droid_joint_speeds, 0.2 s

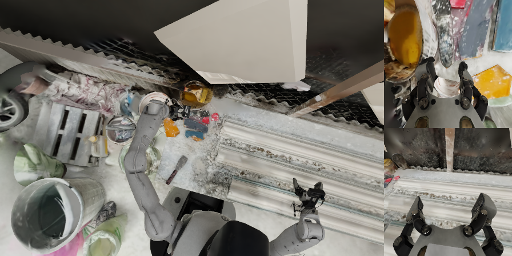R joints -87 -76 121 -128 -48 -27 61, 451 -343 237, 92 26 -28, 27 -96 0, 120. L joints 16 -39 -3 -45 73 -54 18, 540 406 40, 32 -46 -83, -94 -28 -21, 53. Camera 287 221 1438, 14 6 -99, 41 -91 0

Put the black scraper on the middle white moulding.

[0.00, 0.00, 0.00, 0.00, 0.00, 0.00, 0.00, 0.00, 0.03, -0.12, 0.02, 0.13, 0.04, 0.04, 0.05, 0.56]
